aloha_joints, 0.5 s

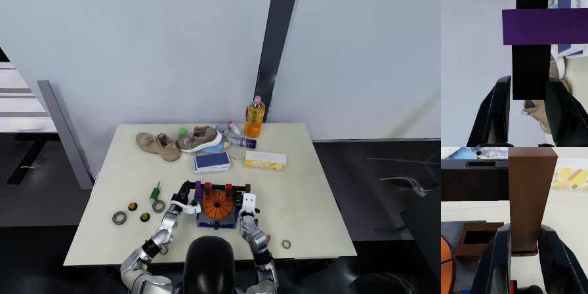R joints -35 -19 7 -19 43 52 -37, 406 -122 115, 96 2 -29, 2 -100 0, 20. L joints -35 43 -29 -14 47 27 -12, 409 126 160, 97 -25 -1, 0 1 -100, 26. Camera -84 -17 987, 66 2 -75, 7 -100 3
[-0.611, 0.752, -0.504, -0.246, 0.815, 0.466, -0.209, 0.30, -0.613, -0.328, 0.129, -0.324, 0.750, 0.902, -0.640, 0.23]

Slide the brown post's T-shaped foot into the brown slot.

[-0.611, 0.752, -0.504, -0.246, 0.814, 0.469, -0.209, 0.00, -0.632, -0.312, 0.135, -0.318, 0.752, 0.909, -0.651, 0.00]
